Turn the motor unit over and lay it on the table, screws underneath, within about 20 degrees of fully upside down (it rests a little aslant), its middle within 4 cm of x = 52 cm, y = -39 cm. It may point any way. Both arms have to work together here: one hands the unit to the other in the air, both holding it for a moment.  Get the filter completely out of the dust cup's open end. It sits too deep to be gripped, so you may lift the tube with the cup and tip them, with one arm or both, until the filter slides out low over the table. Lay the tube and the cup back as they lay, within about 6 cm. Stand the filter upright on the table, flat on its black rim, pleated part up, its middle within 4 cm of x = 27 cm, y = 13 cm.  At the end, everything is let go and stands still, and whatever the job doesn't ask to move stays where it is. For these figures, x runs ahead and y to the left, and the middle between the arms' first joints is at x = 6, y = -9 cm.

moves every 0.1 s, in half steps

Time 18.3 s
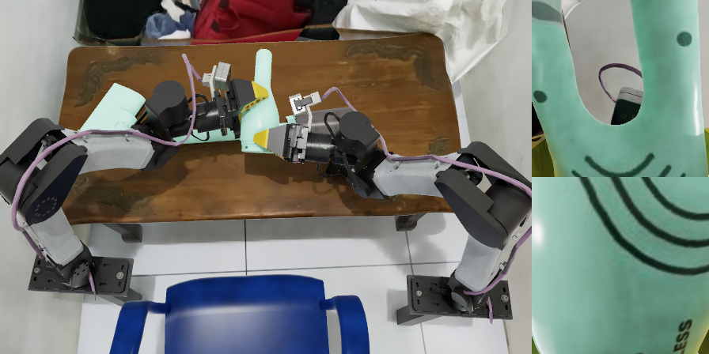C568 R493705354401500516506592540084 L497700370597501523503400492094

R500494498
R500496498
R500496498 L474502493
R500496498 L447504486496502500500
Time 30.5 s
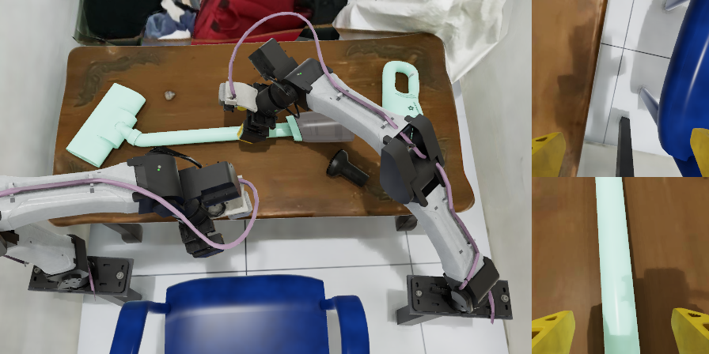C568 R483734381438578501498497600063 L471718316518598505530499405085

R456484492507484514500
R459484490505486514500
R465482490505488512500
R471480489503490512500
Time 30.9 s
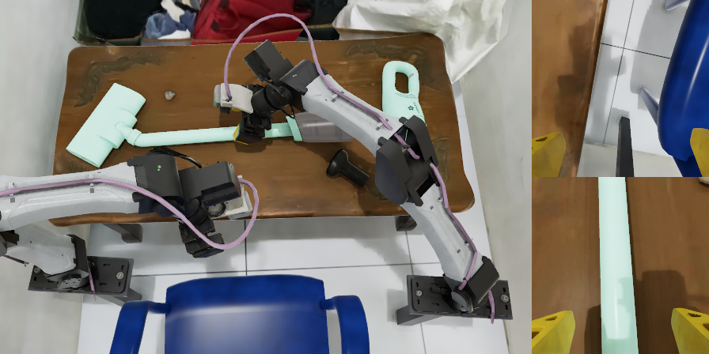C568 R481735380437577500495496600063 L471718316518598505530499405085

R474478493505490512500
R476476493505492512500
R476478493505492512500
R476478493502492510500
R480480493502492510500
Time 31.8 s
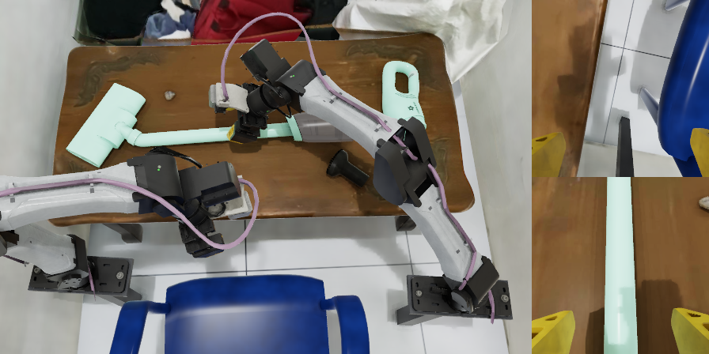C568 R477732379433574499491493599063 L471718316518598505530499405085

hold
R490518500
R476538501
R470558499498500498500
R468570499
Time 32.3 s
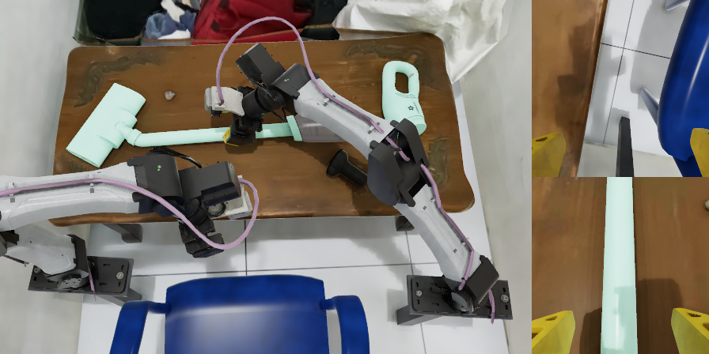C568 R474737379433574498489493599063 L471718316518598505530499405085

R476564499
R480550505
R484536509
R484534511
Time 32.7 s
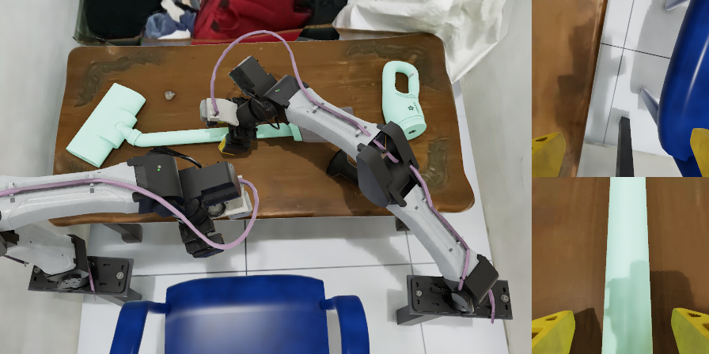C568 R471745378433574496488494599063 L471718316518598505530499405085

R490528508
R494524506
R498514504
R500508506
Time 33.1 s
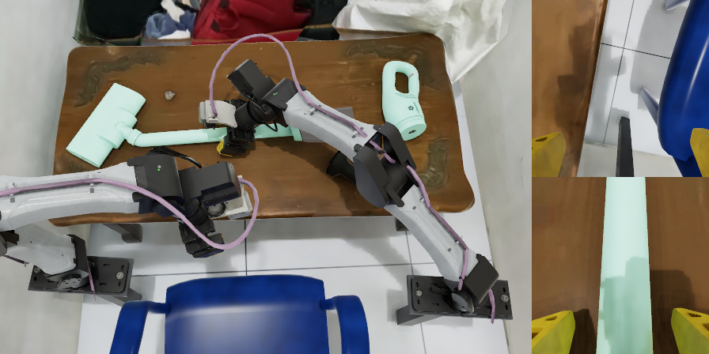C568 R470748379433574497488494599063 L471718316518598505530499405085

R500508504
R502510504
R502508504
R502510502
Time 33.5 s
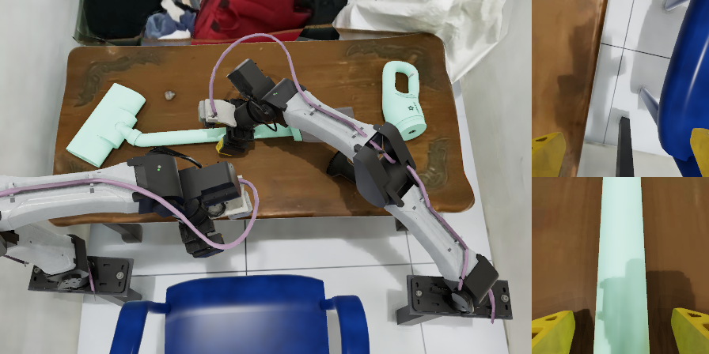C568 R469747379432573498490494599063 L471718316518598505530499405085

R504510502500502498460
R504510500500500498460
R504510498500500498460
R504508498500500498469
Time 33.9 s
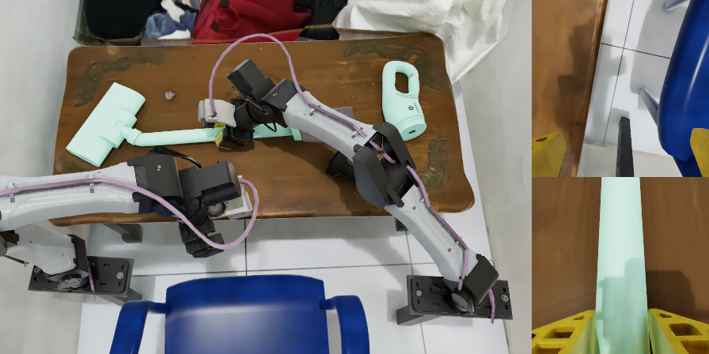C568 R469748380432573499490493599032 L471718316518598505530499405085

R506508498500500498469
R506506498498500496469
R506480498498500498490
R504452496
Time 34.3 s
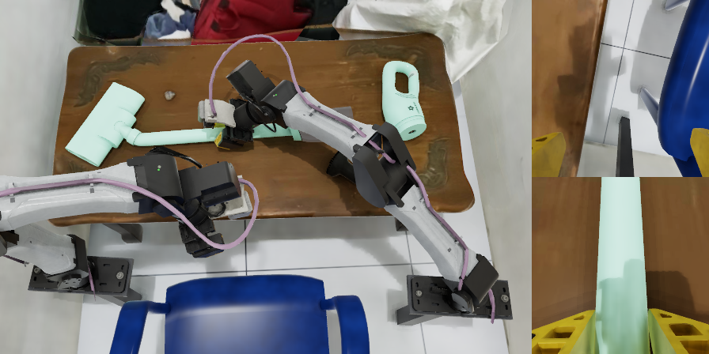C568 R469748380432573499490493599032 L471718316518598505530499405085

R496406496498502506490
R486366497499504516490
R464334496499506532490
R462344500504504534490
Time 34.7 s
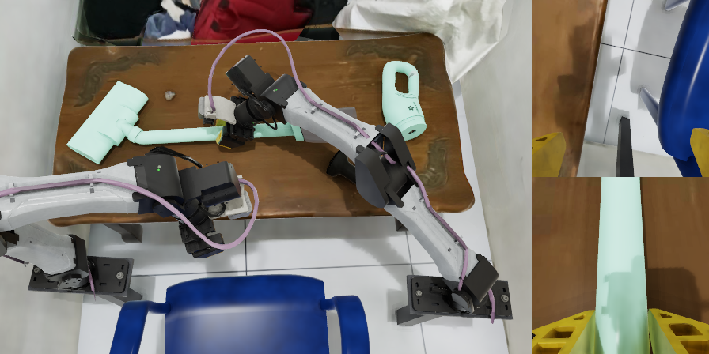C568 R470745378434575497494499600032 L471718316518598505530499405085

R462352502508500534490
R464354504512496534490
R466356506513496531490
R466358506515494531490
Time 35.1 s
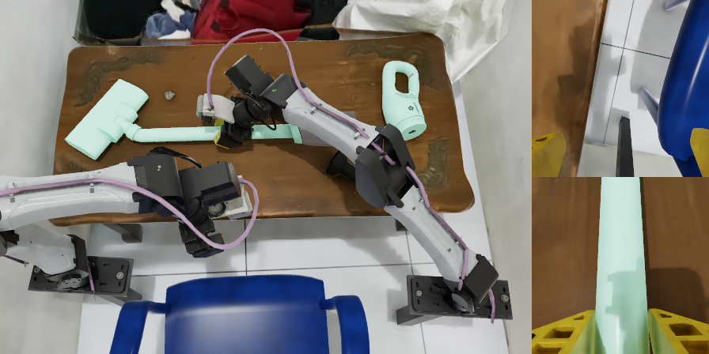C568 R469743378433574497497501600032 L471718316518598505530499405085

R468360505515494531490
R454328502516496541490
R460350500514498537490
R444348499512504544490
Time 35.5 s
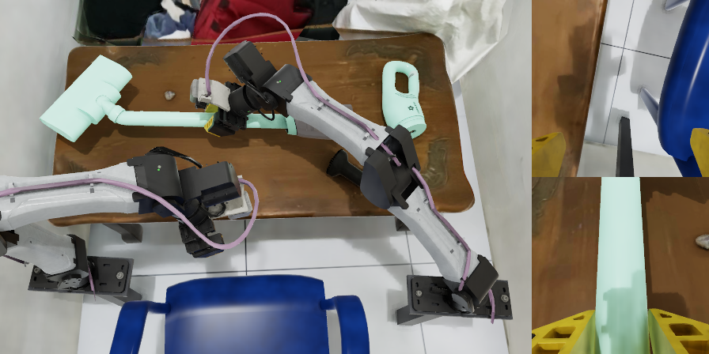C568 R465725378424565500497496600033 L471718316518598505530499405085

R434360493508510546490
R425374489504516548490
R421378488502520552490
R429382487504522554490
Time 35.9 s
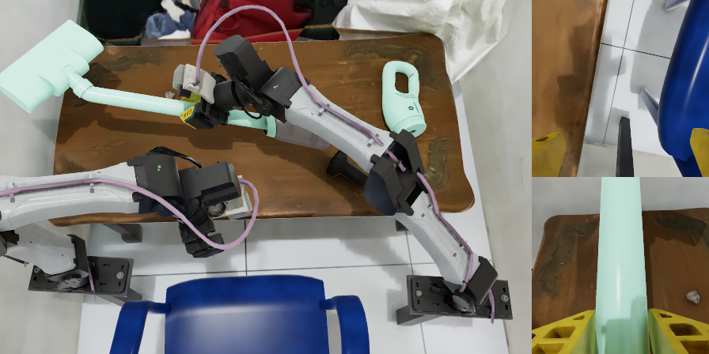C568 R454709374412548504502496600033 L471718316518598505530499405085

R438382493509526558490
R458384500511528560490
R474384505515530563490
R506384508517528565490
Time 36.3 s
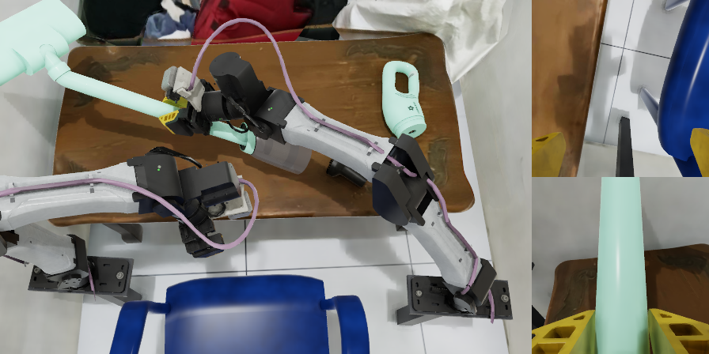C568 R447700368405529510511499599033 L471718316518598505530499405085

R528382509519526569490
R551382512521522567490
R563380513521520565490
R575382515521516563490
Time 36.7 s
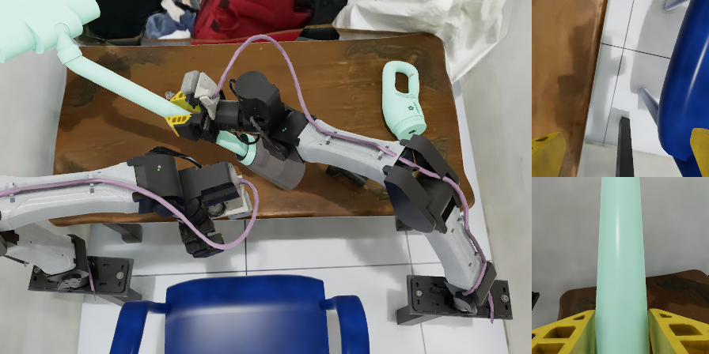C568 R453693364401508515515500599033 L471718316518598505530499405085

R581390512521516559490
R565406521518514549490
R563418521518514543490
R559432515516512539490
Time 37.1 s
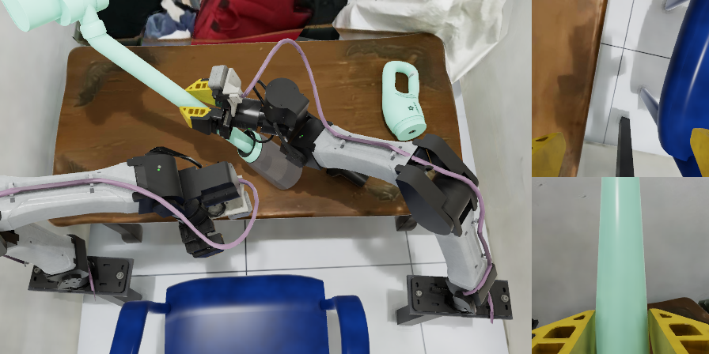C568 R460685365402490518518499598033 L471718316518598505530499405085

R560446507512510536490
R554450508511510532490
R549454512509510528490
R545458512509512526490
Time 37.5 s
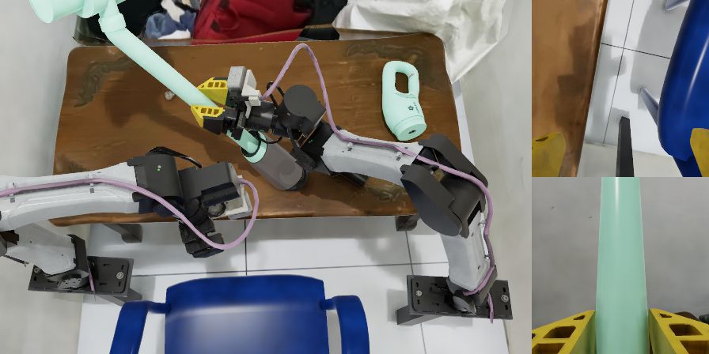C568 R466680363404479517518498598033 L471718316518598505530499405085

R541466514509512522490
R539472514507512520490
R539476516507512518490
R539480516505512518490
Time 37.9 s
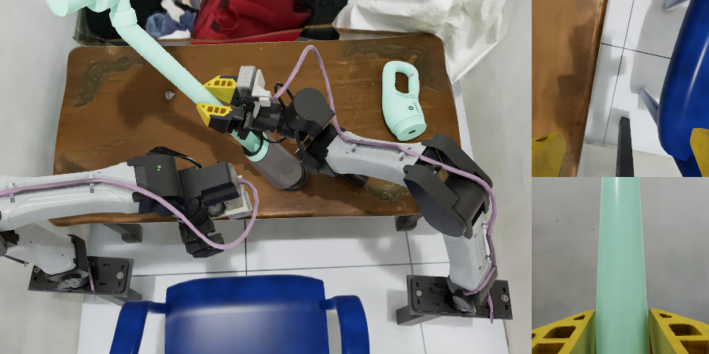C568 R468678363405474516518498598033 L471718316518598505530499405085

R535482516505512516490
R529486519505512514490
R523490519505512512490
R521492519504512510490
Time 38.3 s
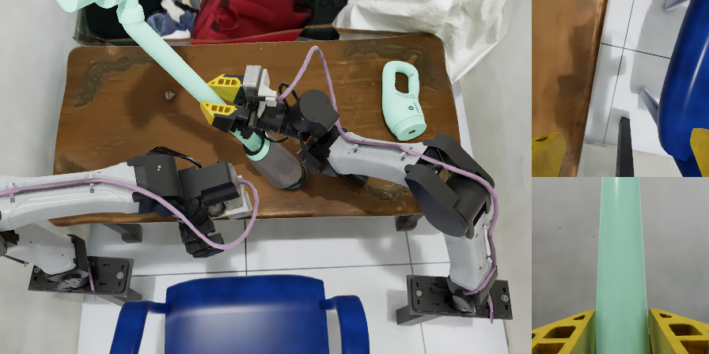C568 R470676362406470516517497598033 L471718316518598505530499405085

R521496519502512508490
R519500521502514506490
R517500521502512506490
R511496518500512504490
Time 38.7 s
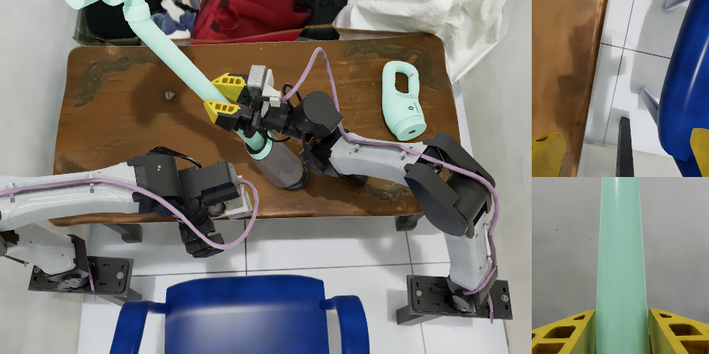C568 R472676364407468518520497598033 L471718316518598505530499405085

R507496512500508504490
R502498506
hold
hold
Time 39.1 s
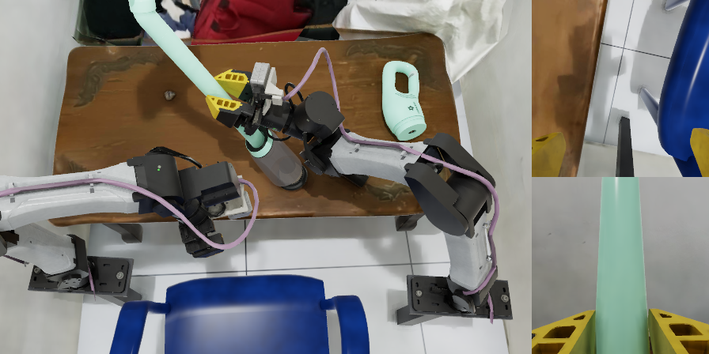C568 R473675365408466521523498597033 L471718316518598505530499405085

hold
R498502498
R498502496
R498502496
R498502498
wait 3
R498480498
R496460498502500498490
R476446507499500486490
R455432516499498476490
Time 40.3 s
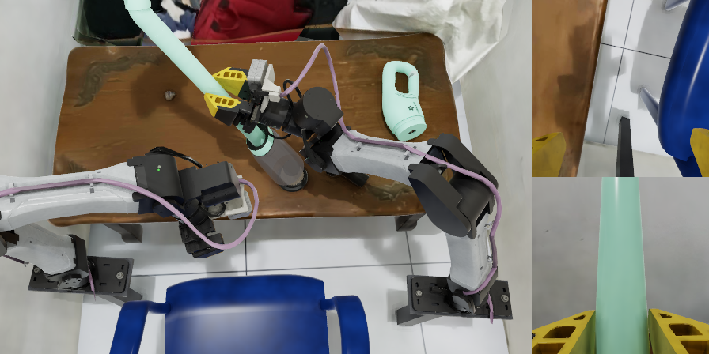C568 R471673367407470522524497597033 L471718316518598505530499405085

R449452526496494466490
R453492528494488454490
R461556530489484444490
R465602534485482437490
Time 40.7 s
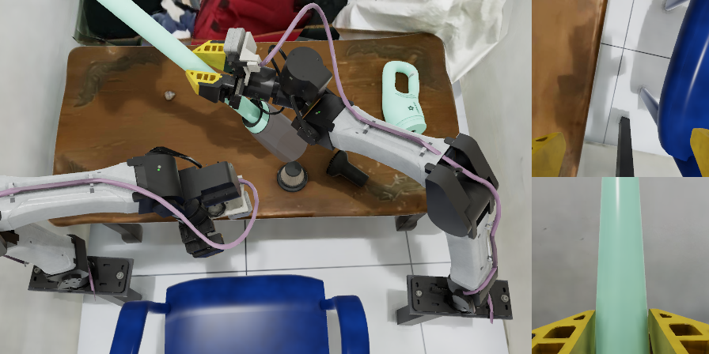C568 R466662369403482518519491598033 L471718316518598505530499405085

R476640543483482433490
R482666545481482431490
R489646529482484447490
R492610510484488463490
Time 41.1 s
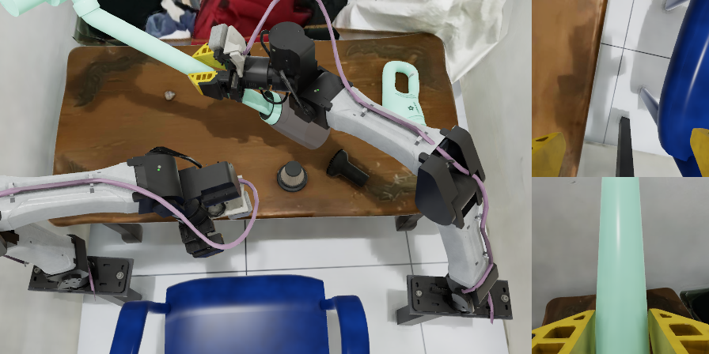C568 R464678376401509514513492599033 L471718316518598505530499405085

R500596502489486468490
R504590504495482468490
R504592508497480468490
R509610514494482464490
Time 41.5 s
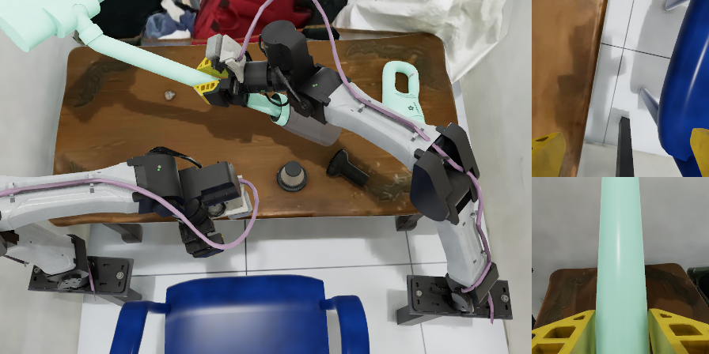C568 R466687377403523510508490599033 L471718316518598505530499405085

R513624511492482462490
R512632505490482460490
R512634499490482462490
R512630495490484464490
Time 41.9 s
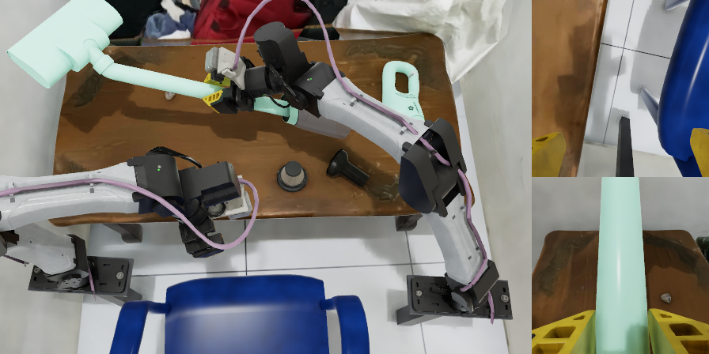C568 R468703379408540505501490599033 L471718316518598505530499405085

R512626493492484464490
R508594496493488474490
R508592498493490476490
R508598498493492474490
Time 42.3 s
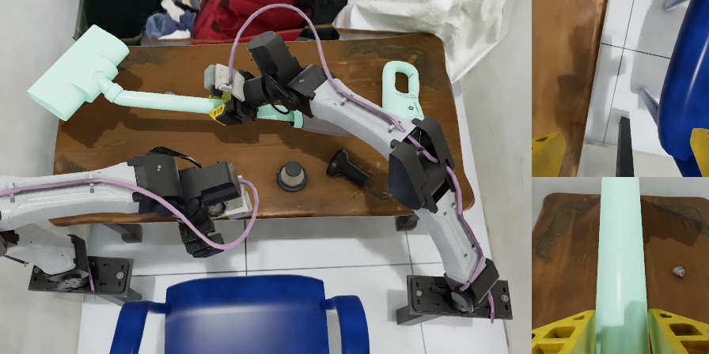C568 R469716379414551502496490599033 L471718316518598505530499405085

R506610500495492472490
R504594498493492476490
R504600492491494474490
R501594488491494476490
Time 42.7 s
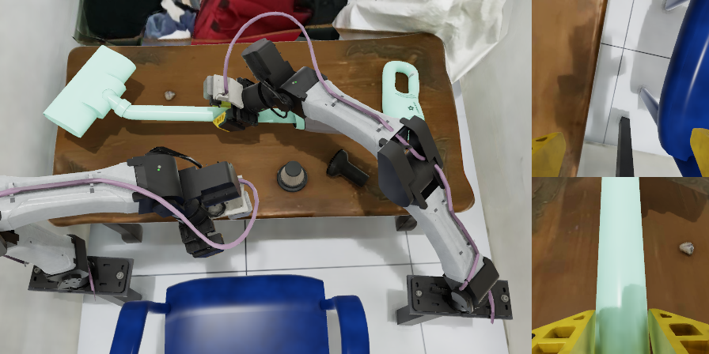C568 R470727381420560502494489599033 L471718316518598505530499405085

R500588490491496478490
R499584486491496480490
R497578482489494482490
R497560480489494488490
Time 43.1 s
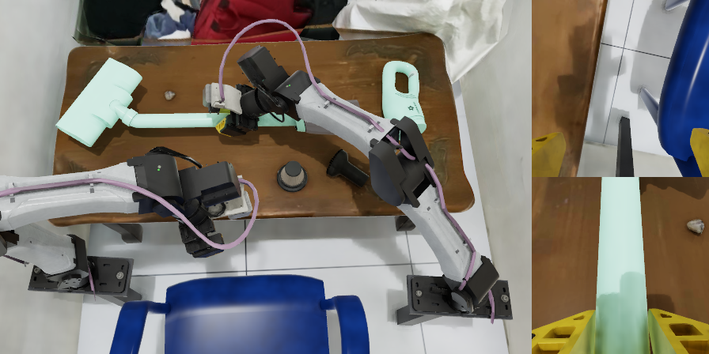C568 R471734382425566503494489599033 L471718316518598505530499405085

R495552480490494490490
R495548480490494490490
R495550480488494491490
R495556480488496491490
